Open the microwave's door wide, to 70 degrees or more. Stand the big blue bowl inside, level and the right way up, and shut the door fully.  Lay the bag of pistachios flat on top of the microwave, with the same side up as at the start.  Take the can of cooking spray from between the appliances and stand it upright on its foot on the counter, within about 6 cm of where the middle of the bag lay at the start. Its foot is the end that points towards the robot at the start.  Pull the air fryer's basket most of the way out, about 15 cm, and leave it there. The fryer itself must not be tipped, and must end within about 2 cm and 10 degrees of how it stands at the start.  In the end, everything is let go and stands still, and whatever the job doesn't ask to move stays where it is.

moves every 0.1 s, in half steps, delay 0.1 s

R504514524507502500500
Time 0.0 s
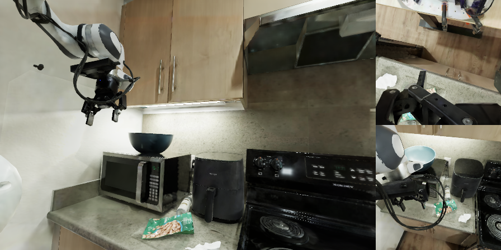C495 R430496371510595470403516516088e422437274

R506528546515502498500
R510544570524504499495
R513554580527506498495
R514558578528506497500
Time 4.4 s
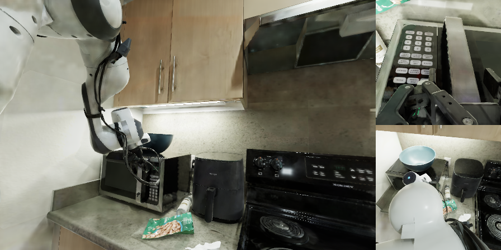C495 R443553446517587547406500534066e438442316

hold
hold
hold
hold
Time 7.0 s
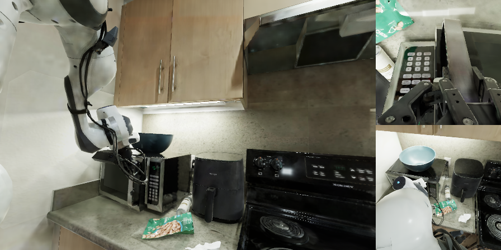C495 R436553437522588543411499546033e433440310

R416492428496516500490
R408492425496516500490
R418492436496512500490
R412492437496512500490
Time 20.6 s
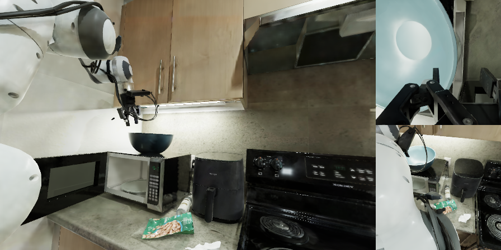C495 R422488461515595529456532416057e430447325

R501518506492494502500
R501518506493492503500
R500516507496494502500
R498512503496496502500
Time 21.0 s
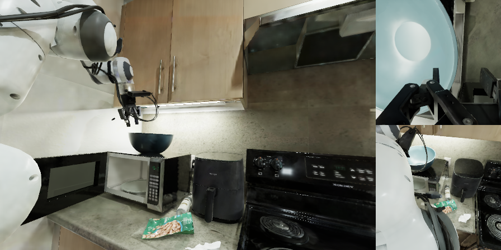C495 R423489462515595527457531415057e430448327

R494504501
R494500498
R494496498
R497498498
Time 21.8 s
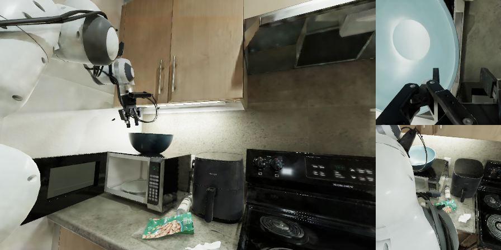C495 R422490462513596526458529414057e430449328

hold
R504522500
R510542506
R514562511
R515572517
R516572520
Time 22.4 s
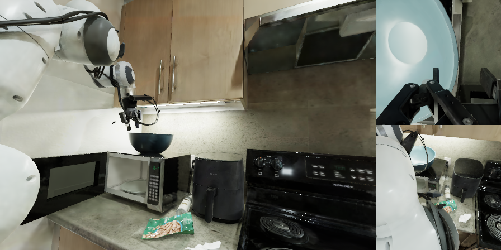C495 R424495463513596524458527414057e431449329

R515564517
R511548512
R507528507506500499500
R504512505506500499500
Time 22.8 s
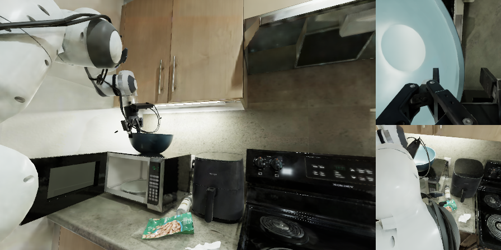C495 R426504464513596523458527413057e432450330

R502502504506500499460
R502500504507500500460
R502500504507500500460
R502500504506500499460
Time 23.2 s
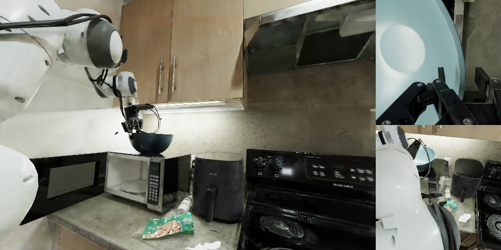C495 R426506465512596524458527413040e432450330

R501500498504500498465
R503498495503500499474
R503496495501500498483
R503496492501500498492
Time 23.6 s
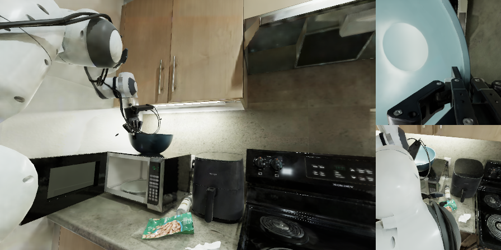C495 R426506466512596526458528414008e432450330

R497502493498500499495
R498502496500500500495
R498500499500500500495
hold
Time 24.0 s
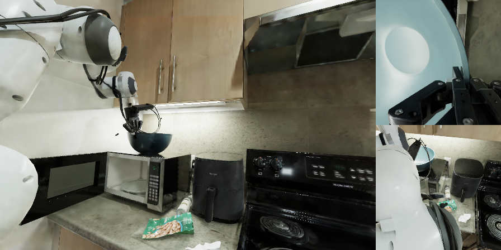C495 R426506465513596526458529414006e432449328

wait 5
R497488498
R495474497501500498495
R494462494504500498495
R495448492
R498454492
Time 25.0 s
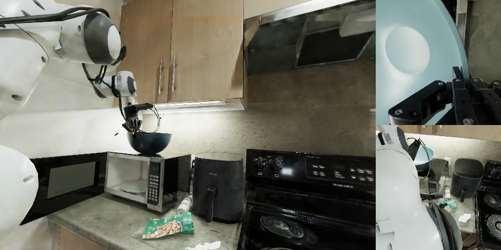C495 R425505465513595527459530414006e432448328

R503464492
R503476495
R504484498
R503486499
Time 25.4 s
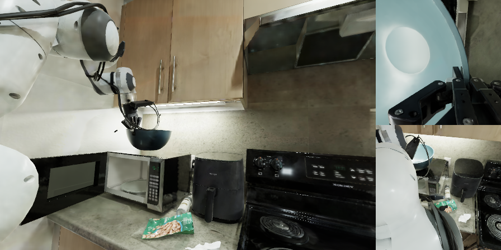C495 R425501464513595528459531414006e431447326

R503486499
R504486500
R503486502
R502490504
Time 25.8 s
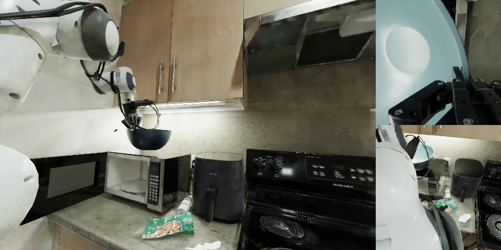C495 R425501463513595528459531414006e431447326

R501496503
hold
hold
R501502503
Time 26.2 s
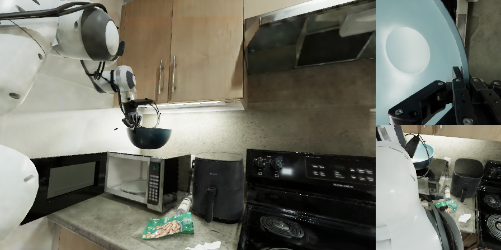C495 R425499463513595528459531414006e431447326

R501502503
R501502503
R501502503
R501502503
R501502503
R501502503
R486502477
R472504451
R474502451
R468500430
R465496416
R461498402
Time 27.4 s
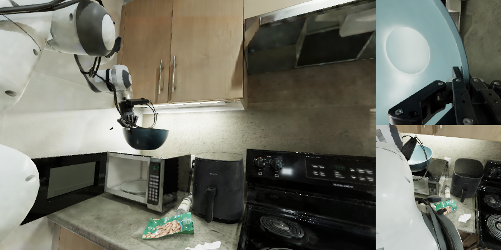C495 R421500458514595526459530414006e430445322

R469498419
R466500415
R464502411505500503495
R458506402505500503495
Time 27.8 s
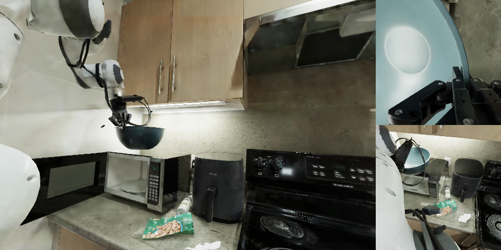C495 R415499448516595526460530414006e428441313

R464504418506502506495
R462504414506502506495
R461506412506502506495
R457508404506500506495
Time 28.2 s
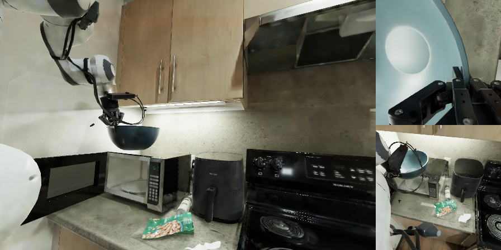C495 R410499438516595526460530414006e427438304

R463506420506500506495
R462512419507500504495
R460520418506502506495
R454528412506502506495
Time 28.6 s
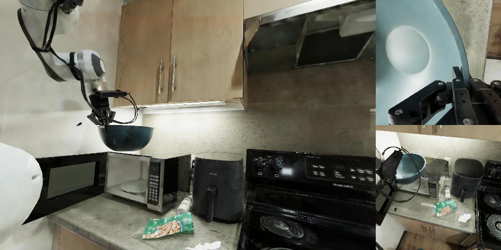C495 R404501426516595526460530413006e425437294

R463524427506502506495
R464530430507500507495
R463538431507500507495
R457548425506502506495
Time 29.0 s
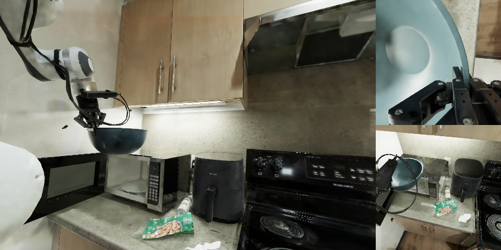C495 R397505417516595526460530413006e424436286

R466540438506502506495
R469550445507502504495
R472560454507502507495
R472576454507502507495
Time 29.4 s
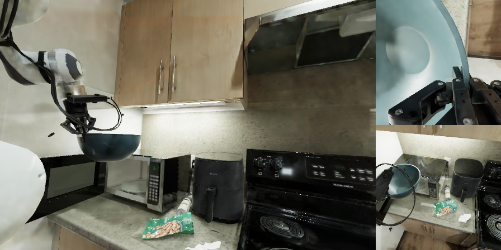C495 R392511410516595525460530413006e424436281

R479562463506502506495
R487566473506502506495
R492570483506502506495
R492582490507500504495
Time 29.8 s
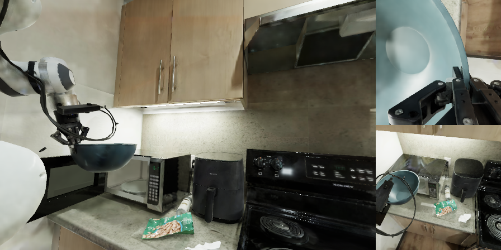C495 R388522405516595526460530414006e423436279

R494568494507500504495
R496574500505500503495
R498578506506502502495
R498588511506502502495
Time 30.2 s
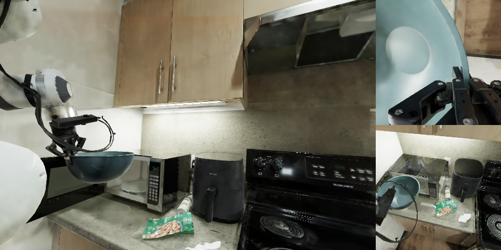C495 R387534403514596526459529414006e423436282

R499572509
R503568528
R508562548
R510558559
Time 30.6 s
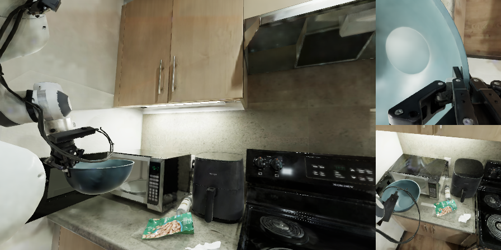C495 R386546404515595526459530414006e422437289

R511542576
R510524592
R508508595
R511502602
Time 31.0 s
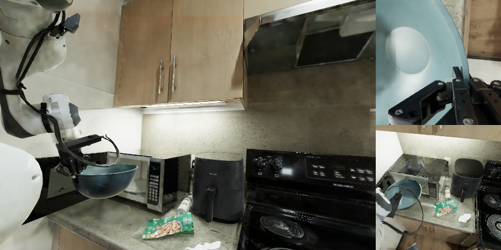C495 R389553413515595527459531414006e423438300

R515500604
R515500585
R521500587
R524498589
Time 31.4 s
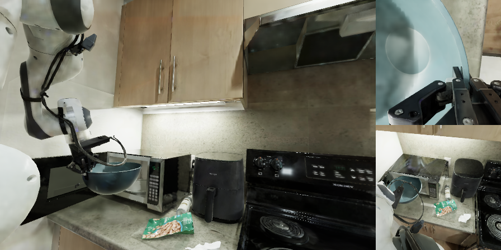C495 R390553426514595528459531415006e425441311

R522496571
R527498574
R530498580
R528498565
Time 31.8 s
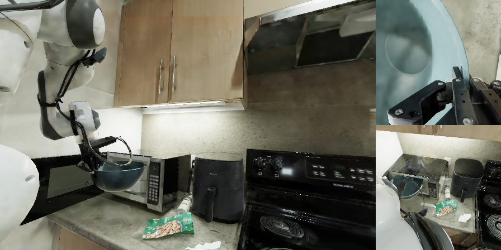C495 R392553436514595529457532415006e426443318

R530498571
R534500574
R540500582
R543502589
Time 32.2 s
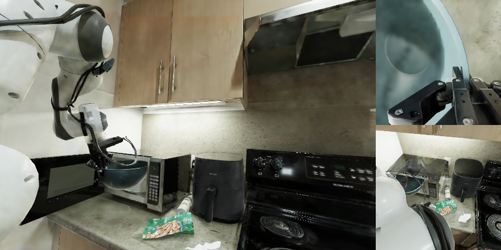C495 R397553447514595529457532415006e428447326

R544504592
R541504588
R531504567
R526508557
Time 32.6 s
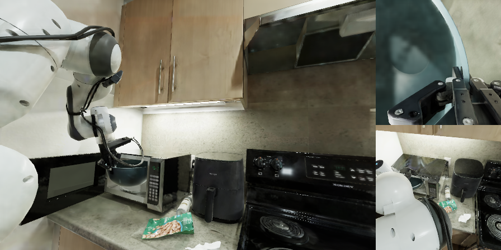C495 R402554458514595529457532416006e430453334

R522510547
R520508539
R515514529
R513518517
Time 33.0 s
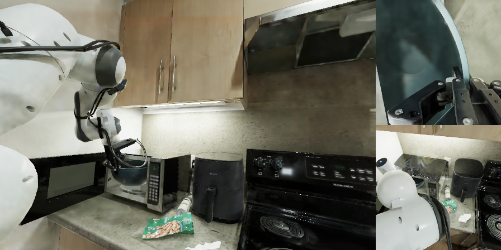C495 R405556465514595528457532415006e431457339

R510520511
R509512508
R507510507
R507510507
